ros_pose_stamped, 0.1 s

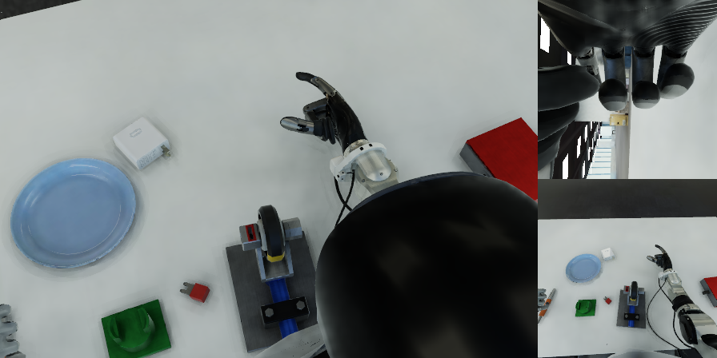R 427 -71 84, 47 87 17, -88 44 19, 84, tips -16 -42 138, -19 -145 130, 5 -76 88, 19 -80 85, 30 -85 75. L 198 371 48, 24 28 -93, 0 -96 -29, 31, tips -3 75 135, -5 119 134, 7 79 84, 22 81 85, 36 82 77. Camera -32 94 714, 48 -14 -86, -27 -96 0
right_pose: {position: {x: 0.4273, y: -0.0708, z: 0.0835}, orientation: {x: -0.275, y: 0.584, z: 0.453, w: 0.616}}
right_gripper: {position: 0.0840}
right_thumb: {thumb_x: -0.0159, thumb_y: -0.0424, thumb_z: 0.1383}
right_index: {index_x: -0.0194, index_y: -0.1451, index_z: 0.1304}
right_middle: {middle_x: 0.0051, middle_y: -0.0759, middle_z: 0.0876}
right_ring: {ring_x: 0.0192, ring_y: -0.0795, ring_z: 0.0855}
right_little: {little_x: 0.0304, little_y: -0.0851, little_z: 0.0752}
left_pose: {position: {x: 0.1978, y: 0.3713, z: 0.0484}, orientation: {x: -0.982, y: 0.017, z: -0.121, w: 0.146}}
left_gripper: {position: 0.0309}
left_thumb: {thumb_x: -0.0028, thumb_y: 0.0747, thumb_z: 0.1352}
left_index: {index_x: -0.0046, index_y: 0.1191, index_z: 0.1345}
left_middle: {middle_x: 0.0067, middle_y: 0.0787, middle_z: 0.0844}
left_ring: {ring_x: 0.0216, ring_y: 0.0813, ring_z: 0.0848}
left_little: {little_x: 0.0356, little_y: 0.0818, little_z: 0.0770}

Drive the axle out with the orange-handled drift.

right_pose: {position: {x: 0.4273, y: -0.0708, z: 0.0836}, orientation: {x: -0.275, y: 0.583, z: 0.453, w: 0.616}}
left_pose: {position: {x: 0.1983, y: 0.3713, z: 0.0371}, orientation: {x: -0.982, y: 0.017, z: -0.121, w: 0.147}}
left_gripper: {position: 0.0355}
left_thumb: {thumb_x: -0.0026, thumb_y: 0.0752, thumb_z: 0.1350}
left_index: {index_x: -0.0045, index_y: 0.1184, index_z: 0.1344}
